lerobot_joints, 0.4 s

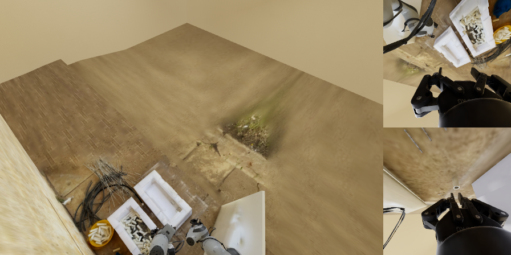R joints 63 23 -28 -131 -73 154 137, 508 -18 89, 60 -26 -76, 48 87 8, 18. L joints 0 -44 -6 -106 -1 92 -7, 348 233 689, 50 0 -87, -3 100 -1, 87. Camera 81 79 2026, 63 -5 -78, -7 -100 0
{"right_j1.pos": 62.8, "right_j2.pos": 23.1, "right_j3.pos": -27.7, "right_j4.pos": -130.5, "right_j5.pos": -72.6, "right_j6.pos": 153.7, "right_j7.pos": 136.6, "right_grip.pos": 21, "left_j1.pos": -0.3, "left_j2.pos": -44.0, "left_j3.pos": -6.1, "left_j4.pos": -106.3, "left_j5.pos": -1.2, "left_j6.pos": 91.7, "left_j7.pos": -7.1, "left_grip.pos": 99}

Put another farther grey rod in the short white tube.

{"right_j1.pos": 39.3, "right_j2.pos": 19.6, "right_j3.pos": -16.0, "right_j4.pos": -134.3, "right_j5.pos": -38.3, "right_j6.pos": 168.3, "right_j7.pos": 112.3, "right_grip.pos": 20, "left_j1.pos": -0.3, "left_j2.pos": -44.0, "left_j3.pos": -6.1, "left_j4.pos": -106.3, "left_j5.pos": -1.2, "left_j6.pos": 91.7, "left_j7.pos": -7.1, "left_grip.pos": 100}
